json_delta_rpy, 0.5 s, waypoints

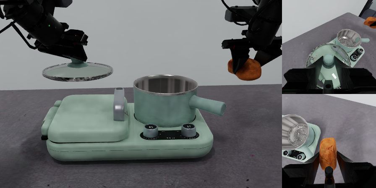R 411 -265 186, 43 13 -89, 27 -96 0, 47. L 417 126 218, 57 -49 -66, -64 -77 2, 36. Camera -346 27 387, 94 -6 -32, -6 -100 0

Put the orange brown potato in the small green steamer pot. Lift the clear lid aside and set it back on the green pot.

{"right": {"position": {"x": -0.9, "y": 0.8, "z": 1.6}, "rotation": {"roll": 0.3, "pitch": -0.2, "yaw": 0.1}, "grip": 0.02}, "left": {"position": {"x": 0.0, "y": -2.4, "z": 8.1}, "rotation": {"roll": -0.7, "pitch": -1.7, "yaw": -0.6}, "grip": 0.00}}
